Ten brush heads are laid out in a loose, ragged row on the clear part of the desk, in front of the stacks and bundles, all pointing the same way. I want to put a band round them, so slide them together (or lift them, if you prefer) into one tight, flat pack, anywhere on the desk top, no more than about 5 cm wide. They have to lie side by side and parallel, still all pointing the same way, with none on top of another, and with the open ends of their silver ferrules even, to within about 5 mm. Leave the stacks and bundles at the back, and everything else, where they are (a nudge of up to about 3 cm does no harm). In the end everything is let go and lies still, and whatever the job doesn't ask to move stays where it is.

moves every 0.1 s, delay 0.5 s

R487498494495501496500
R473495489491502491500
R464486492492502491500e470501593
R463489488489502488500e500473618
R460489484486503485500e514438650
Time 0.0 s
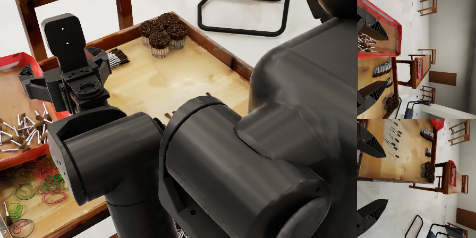C546 R552657452443559558570498571094e640646372 L445623408456526586589498546094e506654306

R477500487486504482500e516430634
R490513489486506477500e501412624
R486510491489505480500e478408600
R475501490491504485500e458408581
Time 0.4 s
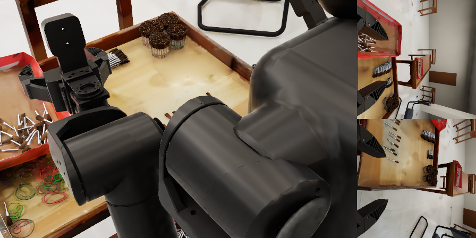C546 R543655449446564555571500570094e633647387 L445623408456526586589498546094e506654306

R482499497495503489500e464433551
R480497498494504488500e454439538
R473494494491504487500
R479493496494502492500
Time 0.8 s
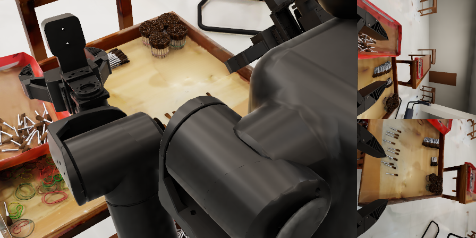C546 R530652442456578544573502569094e633627427 L445623408456526586589498546094e506654306

R483495498493502491500
R483497493488503487500e460468506
R485494499494503493500
R488496502495503494500
